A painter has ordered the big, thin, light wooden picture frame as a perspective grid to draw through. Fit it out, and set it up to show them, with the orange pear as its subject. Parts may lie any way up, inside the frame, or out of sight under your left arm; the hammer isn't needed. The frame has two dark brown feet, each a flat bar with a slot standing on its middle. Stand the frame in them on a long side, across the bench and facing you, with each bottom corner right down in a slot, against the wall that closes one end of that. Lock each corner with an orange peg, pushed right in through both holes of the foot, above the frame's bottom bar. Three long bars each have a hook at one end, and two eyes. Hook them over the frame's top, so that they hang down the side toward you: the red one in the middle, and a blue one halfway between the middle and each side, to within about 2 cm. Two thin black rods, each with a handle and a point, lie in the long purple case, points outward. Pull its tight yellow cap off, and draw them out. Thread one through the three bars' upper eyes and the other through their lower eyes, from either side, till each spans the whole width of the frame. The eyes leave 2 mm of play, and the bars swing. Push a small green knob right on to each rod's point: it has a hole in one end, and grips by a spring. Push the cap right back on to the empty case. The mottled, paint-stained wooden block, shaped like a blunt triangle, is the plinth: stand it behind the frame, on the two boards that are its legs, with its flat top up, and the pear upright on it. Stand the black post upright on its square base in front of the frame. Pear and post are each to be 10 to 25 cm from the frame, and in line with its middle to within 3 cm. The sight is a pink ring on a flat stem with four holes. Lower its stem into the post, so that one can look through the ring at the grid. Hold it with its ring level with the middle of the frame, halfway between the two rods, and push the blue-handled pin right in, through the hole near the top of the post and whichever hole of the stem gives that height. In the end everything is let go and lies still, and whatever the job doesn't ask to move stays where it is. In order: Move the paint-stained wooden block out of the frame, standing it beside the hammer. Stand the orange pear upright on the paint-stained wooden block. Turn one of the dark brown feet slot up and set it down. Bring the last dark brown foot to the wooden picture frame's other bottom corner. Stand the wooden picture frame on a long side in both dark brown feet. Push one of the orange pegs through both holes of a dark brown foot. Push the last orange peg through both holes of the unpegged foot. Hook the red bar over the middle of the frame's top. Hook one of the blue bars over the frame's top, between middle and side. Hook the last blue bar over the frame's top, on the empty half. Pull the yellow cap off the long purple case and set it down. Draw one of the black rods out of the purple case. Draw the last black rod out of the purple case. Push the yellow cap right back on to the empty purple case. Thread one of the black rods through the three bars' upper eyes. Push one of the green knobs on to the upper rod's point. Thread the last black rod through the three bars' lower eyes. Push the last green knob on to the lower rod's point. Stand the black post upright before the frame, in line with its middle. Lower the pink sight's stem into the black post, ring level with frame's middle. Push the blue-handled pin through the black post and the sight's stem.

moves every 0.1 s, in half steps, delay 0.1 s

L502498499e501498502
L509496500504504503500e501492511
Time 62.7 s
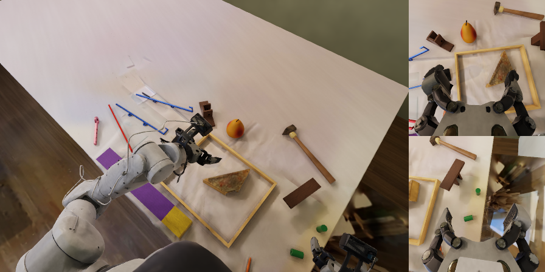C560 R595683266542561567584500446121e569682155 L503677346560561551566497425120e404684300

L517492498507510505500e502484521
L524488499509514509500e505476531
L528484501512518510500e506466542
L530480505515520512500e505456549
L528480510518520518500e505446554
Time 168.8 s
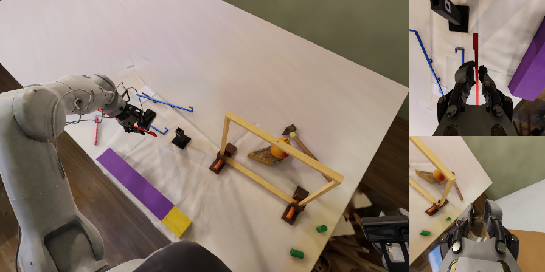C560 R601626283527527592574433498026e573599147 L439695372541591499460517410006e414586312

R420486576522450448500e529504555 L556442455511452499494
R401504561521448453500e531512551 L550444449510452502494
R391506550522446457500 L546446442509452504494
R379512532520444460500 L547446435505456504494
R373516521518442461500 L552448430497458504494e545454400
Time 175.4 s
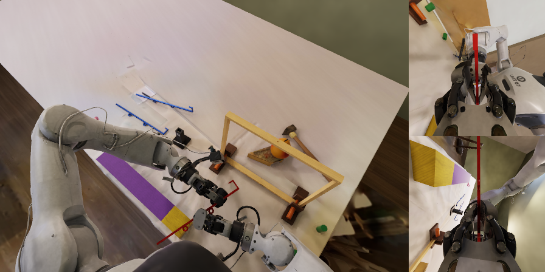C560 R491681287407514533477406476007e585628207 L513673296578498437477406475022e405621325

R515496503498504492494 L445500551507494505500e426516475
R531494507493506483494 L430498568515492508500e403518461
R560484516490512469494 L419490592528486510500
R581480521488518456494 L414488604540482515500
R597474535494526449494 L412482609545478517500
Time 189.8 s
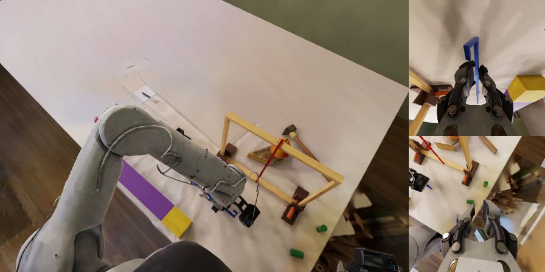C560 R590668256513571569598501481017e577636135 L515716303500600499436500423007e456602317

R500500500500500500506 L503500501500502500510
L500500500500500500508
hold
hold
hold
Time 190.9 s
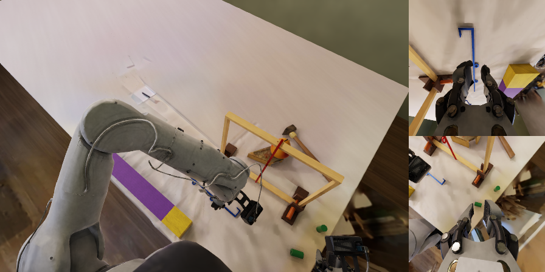C560 R574673266499574568600498504022e582624147 L513699304503600496437498423017e443596317

R394550560487454496500e532444612 L430428573465468471500
R395548562487454496500e526462624 L418452581458462468500
R391550564487454498500 L407468589460456467500e301586504
R391548564487454498500 L410468592466454466500e318600480
R393548563488454495500 L410470592473452466500
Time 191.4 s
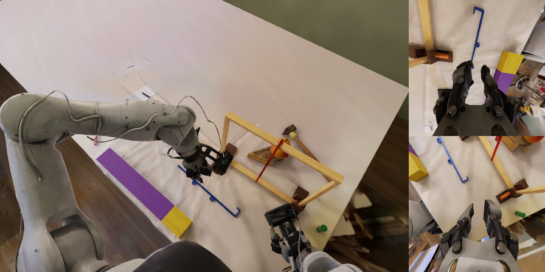C560 R550683280478580556591497541022e586612173 L495686322532590471459486410017e404605319

R396550564488456495500 L410468592479450468500
R401552561489460497500e481524632 L411468589487448471500
R406550558490462498500e475538621 L412466591493448474500
R419550547491470500500 L415464592501448479500
R434550541495478498500 L414462595507448483500
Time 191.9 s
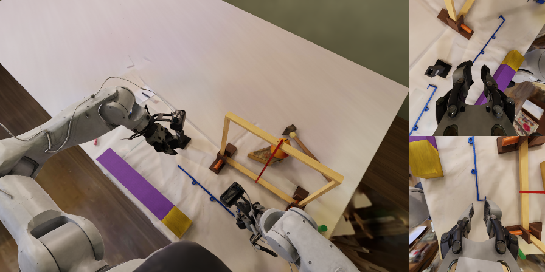C560 R524696297463586536569499573022e582614206 L470678347564575485502479402017e373635304

R456552528497488499500 L411462594514450488500
R473552517 L409464593519452493500
R487544509 L416464585521456498500
R491534505 L421468577522460502500e486510469
R496518500 L444476556517472502500e487494480
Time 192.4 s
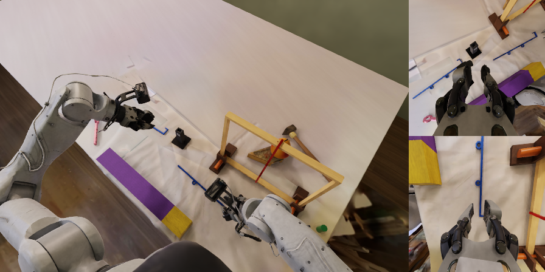C560 R517705301462586533565500576022e577619217 L450671368566572521537493408017e368651292

R499510498e503514501 L457488538511480503500
R499504498e504512500 L478496518504490503500
L494498505
hold
hold
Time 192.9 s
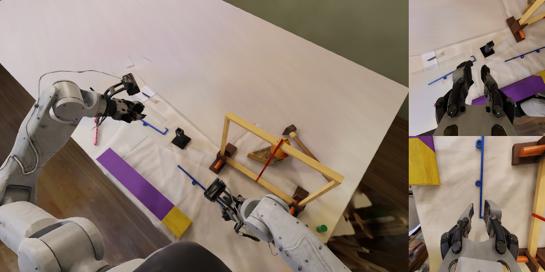C560 R517707301462586533565500576022e577620219 L443668375562571534548500412017e367651290

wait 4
R504484500495500494500
R507468501490500489500
R507456510487502484500
R509462513483504477500
R499496516492502484500
R493528517
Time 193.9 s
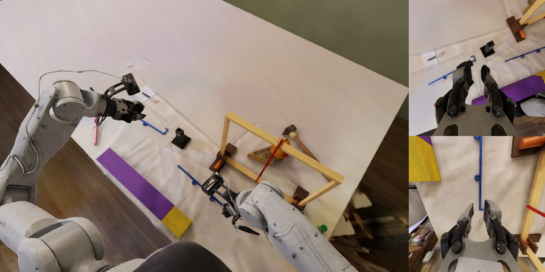C560 R518701302474594523566500575022e572616223 L443668375562571534548499412017e367651290

R494540505
R496532502e499528512
R499516503e503518505
R498506501
hold
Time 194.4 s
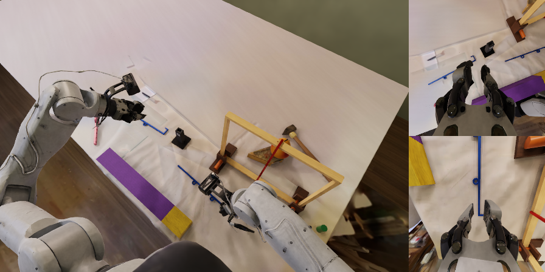C560 R517708303474594523566500575022e570619226 L443668375562571534548499412017e367651290

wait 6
R497512504
R494526505
R493540504
R494544501498502501500
R494538501
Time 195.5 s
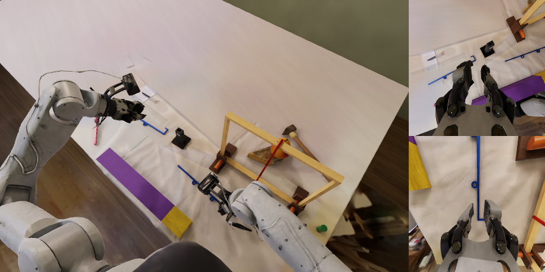C560 R516713305474594524567500574022e569622228 L443668375562571534548499412017e367651290

R496532500
R496524502
R498520501
R500512500
R501506497
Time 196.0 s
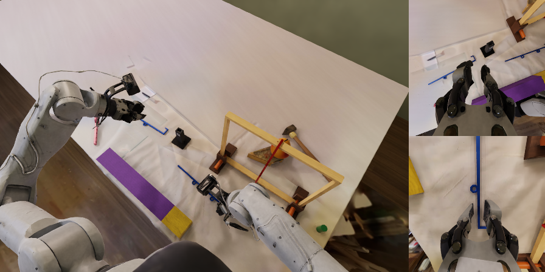C560 R515718305474594523567500574022e568625230 L443668375562571534548499412017e367651290

hold
hold
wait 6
R500500500500500500478 L500500500500500500506
R500500500500500500478 L500500500500500500506
R500500500500500500488
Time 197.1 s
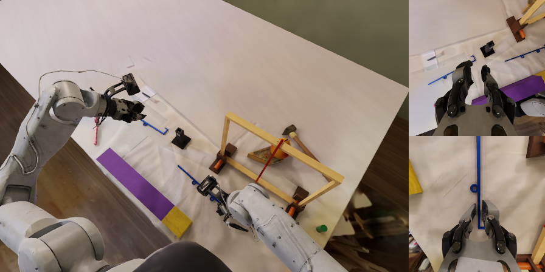C560 R515719305474594523567500574005e568625230 L443668375562571534548499412022e367651290

hold
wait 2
R500484500 L516486492501504497500
R500468500 L532474483499506494500
R506436499501504502496 L558450469498512488500
R509412495502508504496 L574434461499518485500
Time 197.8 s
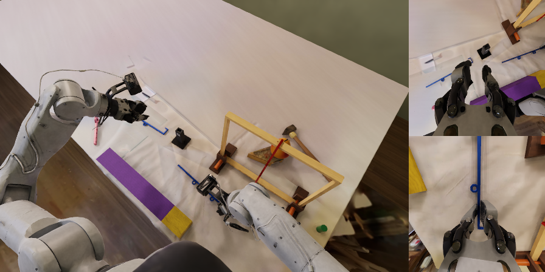C560 R515714304474594522568502573005e571623226 L449664371567569529544495410022e367649292

R526408480503522510496 L589422454500522482500
R538414464502534517496 L596416450499522480500e508458532
R549426452501540520496e565494405 L598416446496524479500e510452533
R548432450501542520496e560504399 L597420445496524479500
R543440448502544521496 L597428440492522477500
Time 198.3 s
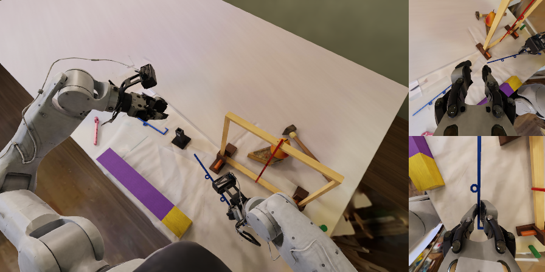C560 R524696296470591530584510553005e580617212 L471645359581557514526486404022e369641299

R545444452504544521496 L600432432490522476500
R537442472510550519496 L599444421485522476500
R530442489514556518496 L597452413482520473500
R502458526518546509496 L590474401474518471500
R481474559521536498496 L586490392466518470500
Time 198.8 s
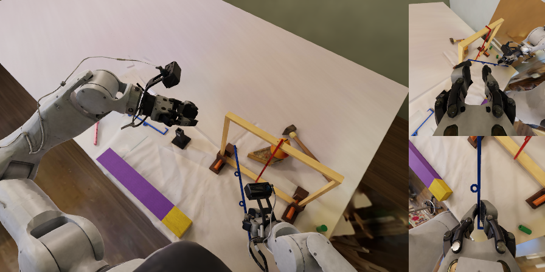C560 R533683289474583549596523512005e588619192 L496629340593535491503469405022e373632305

R464492569519524493496 L579502391452508469500
R462500565516516492496e483524572 L575506393440500468500
R469500557512512494496e483524563 L545544422435486475500
R471500549510510497496 L521580453434472482500
R481498537508508498496 L495614487445466490500
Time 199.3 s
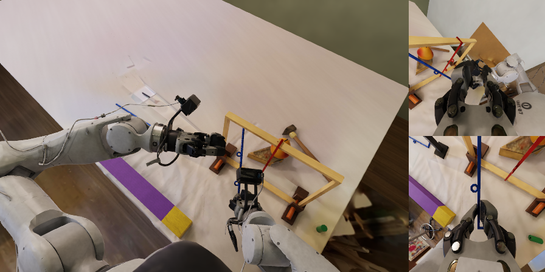C560 R527681305490576564598517495005e585622205 L513631319599500488491430429022e374631306

R484498526506506499496 L482636500457468500500
R492498515 L480638517466470504500
R497498506e494482505 L481632519471472506500
R502496504e494474501 L495618521476476506500
R505494504 L507606519480480506500
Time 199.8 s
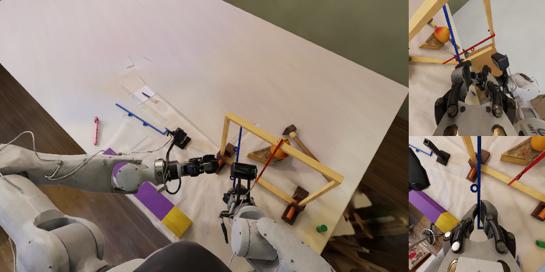C560 R524682309493574567598517492005e582622210 L509664323598498521508410457022e377631308

R504496503 L532568513489490506500
R502496504 L548536509494498505500
L544506506e561486536
Re494476501 L533500503
Re494476501 L517498502
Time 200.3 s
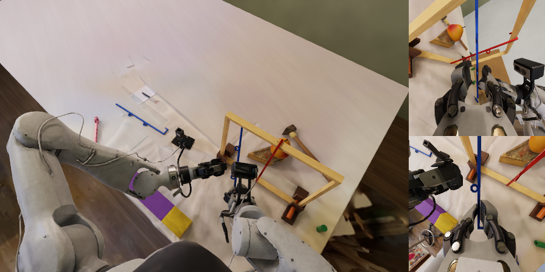C560 R524682309493574567598517492005e582620210 L517673326597503525512408463022e395621321

R504498500 L506496499
hold
hold
hold
hold
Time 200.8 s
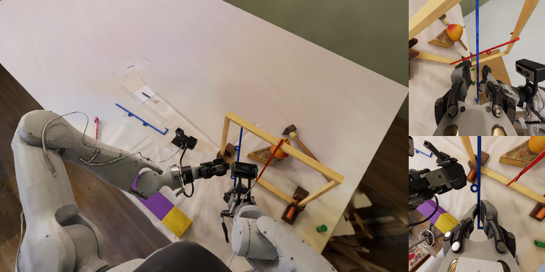C560 R524681309493574567598516492005e581618210 L519674326597503525513408462022e398621323

hold
hold
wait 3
L513500504
L527500508
L536504508501504502500
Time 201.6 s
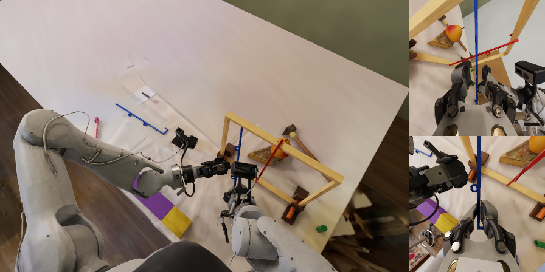C560 R524681309493574567598516492005e581617210 L521673327597502525512408463022e400621324

L538504507
L535502507
L530502505
L521504505
L515504503
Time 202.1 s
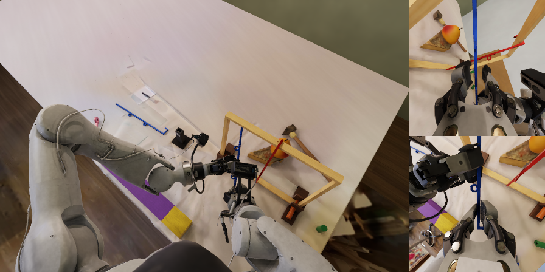C560 R524681309493574567598516492005e581617210 L529673329597503524512408462022e408619326

L507504501
L504502500
hold
hold
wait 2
L500502500499500503478
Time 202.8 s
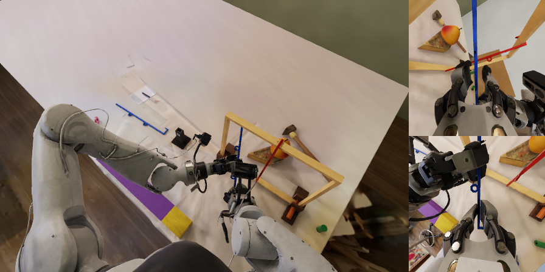C560 R524681309493574567598516492005e581617210 L530673329597503524512408462022e410619327

L500502500499500503478
L499500498500500500488
L499500498500502500494
L499500498500502500494
L500500500500500500494
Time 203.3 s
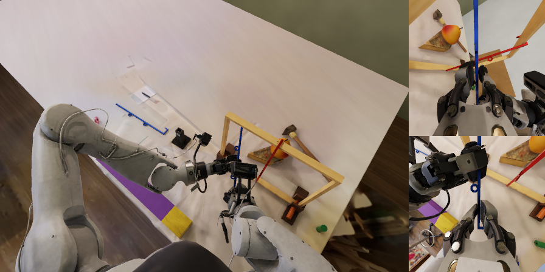C560 R524681309493574567598516492005e581617210 L530673329597504524513408462007e410619327

hold
hold
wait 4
R501500502500500500518
R501500502500500500518
R500500500500500500514
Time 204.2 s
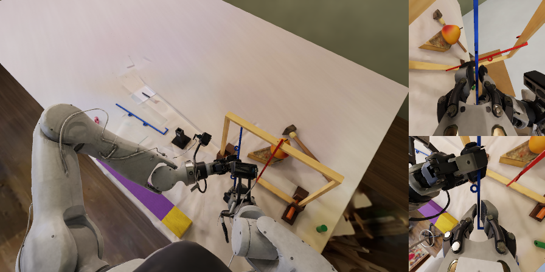C560 R525681309493573568598516492019e581617210 L530673329597504524513408462007e410619327

hold
hold
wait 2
R501488488
R501476477
R506450461 L499494480505508502494
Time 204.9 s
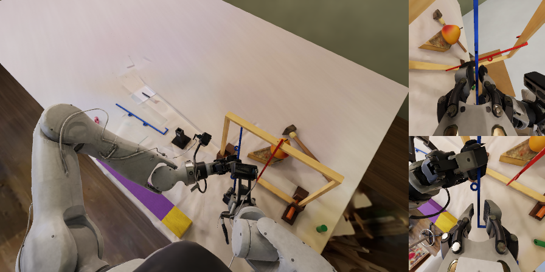C560 R525680307493574567598516492022e582615206 L530673329597503524512408462007e409619326

R508432446 L499490460511516503494
R534430431503502496500e514450409 L497482434516528505494
R559438419503502494500e513456383 L496478414522538507494
R589458420503504492500 L496470401526546507494
R601476425503506494500 L495468392529550508494
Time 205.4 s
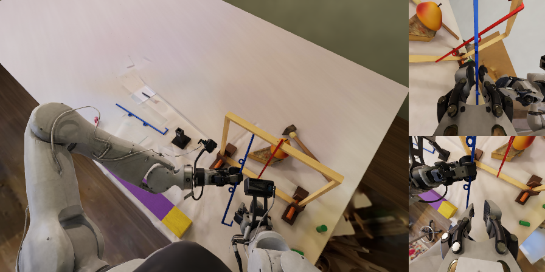C560 R533667291495574567599514492022e585609188 L530670313600506500505415448007e407615325

R607492428503508494500 L494466390531550508494
R609498432503508492500 L494466390533552507494
R610502434503508492500 L489470393536554508494e506464490
R612504437503510494500 L482474397539556509494e511460490
R612508437502510495500 L473480410542556512494
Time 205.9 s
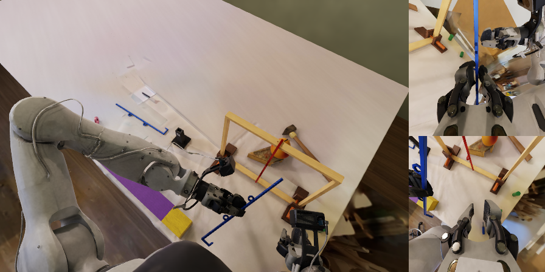C560 R562666272505573569599506487022e584618155 L526663282585524454479435427007e407605322

R612508437502508495500 L467486420545558513494
R607506442503508494500e471580423 L459496443548556511494
R600506445503510494500e469572437 L452504460550554510494
R575506458503508496500 L444512480551552512494
R556506469502506499500 L439516491554550512494
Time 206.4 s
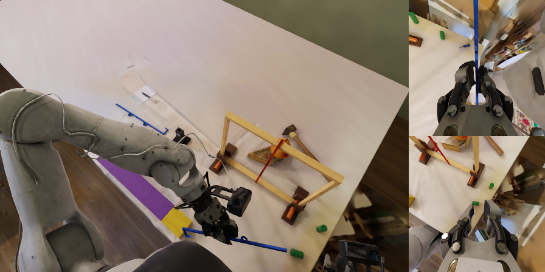C560 R585668259512571569598500483022e579633138 L515664267554554436449460424007e412593317

R530502484 L442518510556548512494e511462474
R512500494 L445516520556548512494e515466476
L456512537557546509494
L461510547558544508494
L472506562560542507494
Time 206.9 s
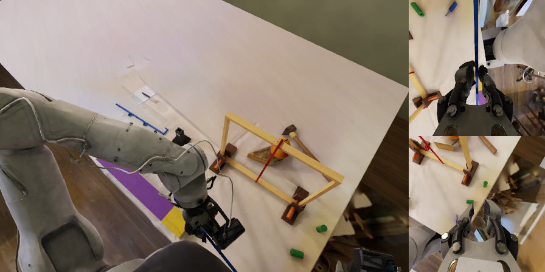C560 R590669256514571569598500481022e577636135 L499670273518590460419491443007e416582310

L477504573560542507494
L486500586561540504494e515488490
L492496592561540504494e510496497
L501496588560540503494
L509498586559538501494
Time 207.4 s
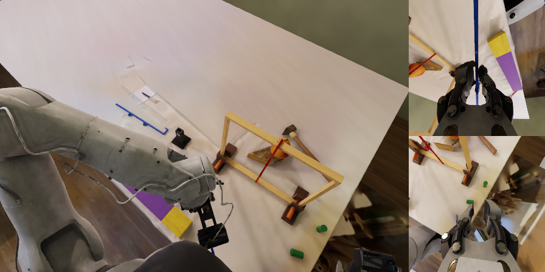C560 R590668256514571569598500481022e577636135 L496670297508599511403511478007e421578306

L518500578559538501494
L525500573560540498494
L536502565559540496494
L541504557558538494494
L553504549558538494494e563494492
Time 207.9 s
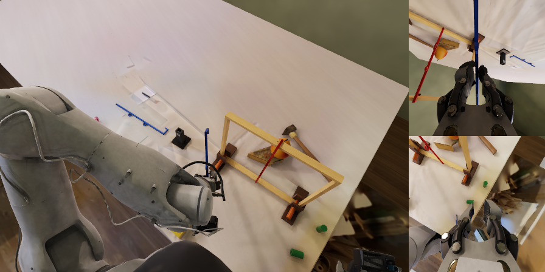C560 R590668256514571569598500481022e577636135 L504669315522581554403516517007e428578307

L555506546555538494494e575496488
L560508550555536494494
L562512553554534495494
L559518557541526497494
L555522562529518499494
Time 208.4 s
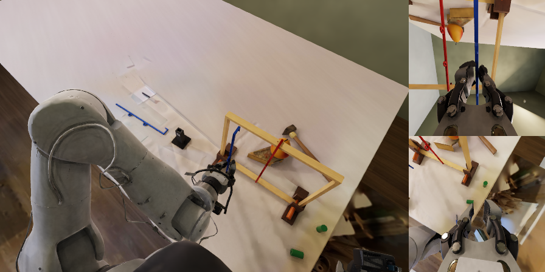C560 R590668256514571569598500481022e577636135 L521668328550544574416505554007e445580306

L546520557515508499494
L534520552e528516501
L525512539e517508498
L518506531
L508504516
